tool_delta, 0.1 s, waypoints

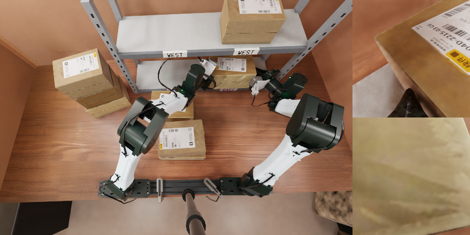R 338 658 462, -53 9 84, 20 -95 23, 0. L 124 663 463, 52 38 77, 78 15 -60, 0. Camera 786, -4 94 33, 100 4 0

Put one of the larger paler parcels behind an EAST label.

R478487523504494494500 L507494529499504498500
